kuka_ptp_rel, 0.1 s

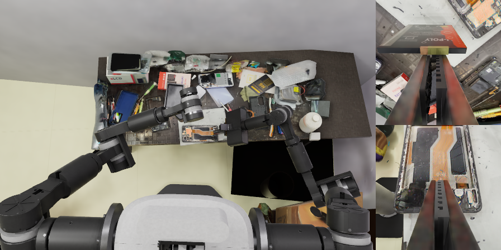R joints -76 69 67 -101 66 84 -63, 411 -117 34, -2 71 -71, 100 4 1, 0. L joints -127 -109 156 -85 -20 111 56, 481 0 121, 16 -2 -99, -75 65 -13, 4. Camera 60 -14 1280, 29 2 -96, 3 -100 -1

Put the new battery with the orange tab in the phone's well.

L: PTP_REL {A1 -0.22, A2 -0.46, A3 0.81, A4 0.28, A5 -1.29, A6 0.30, A7 -5.48}
L: GRIP(0.0)
